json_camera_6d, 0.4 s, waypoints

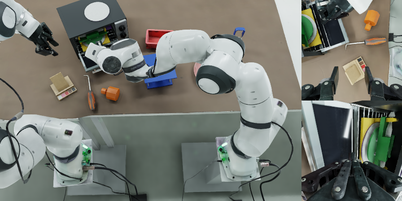R -247 -246 1286, -30 -32 90, -28 -87 -40, 1. L -395 -212 1067, 35 37 86, 10 90 -42, 45. Camera 1165, -1 -42 -91
{"right": {"position": [-0.247, -0.246, 1.286], "rotation": [-0.914, 0.369, -0.167, -0.278, -0.871, -0.404], "gripper": 0.001}, "left": {"position": [-0.395, -0.212, 1.067], "rotation": [0.933, -0.233, -0.275, 0.101, 0.901, -0.422], "gripper": 0.045}}

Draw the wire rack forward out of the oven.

{"right": {"position": [-0.245, -0.253, 1.292], "rotation": [-0.891, 0.414, -0.186, -0.312, -0.857, -0.411], "gripper": 0.000}, "left": {"position": [-0.395, -0.212, 1.068], "rotation": [0.933, -0.233, -0.275, 0.101, 0.901, -0.422], "gripper": 0.045}}
